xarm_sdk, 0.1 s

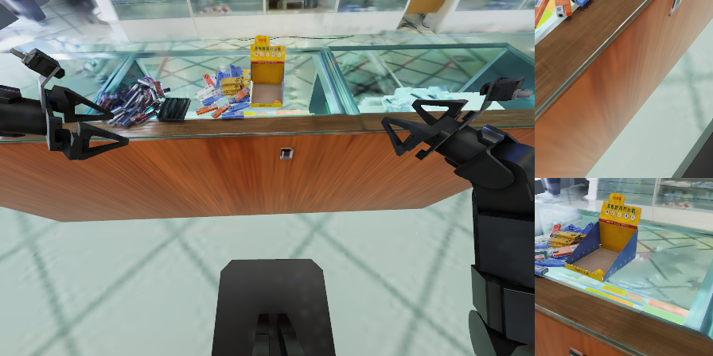R 511 -261 197, 85 52 -8, 53 -85 0, 99. L 496 352 178, 47 -57 -68, -77 -64 0, 99. Base. Camera 221 28 438, 50 -1 -87, -1 -100 0
right.set_servo_cartesian([511.0, -260.7, 197.3, -176.7, -85.2, 28.4])
right.set_gripper_position(844)
left.set_servo_cartesian([495.9, 351.5, 178.0, 179.8, -47.3, -49.9])
left.set_gripper_position(843)
base.move(0.0, 0.0, 0.0)

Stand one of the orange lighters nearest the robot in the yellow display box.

right.set_servo_cartesian([511.1, -260.8, 197.2, -176.5, -85.2, 28.3])
right.set_gripper_position(843)
left.set_servo_cartesian([495.9, 351.5, 177.9, 179.8, -47.3, -49.9])
base.move(9.0, -3.1, 0.0)
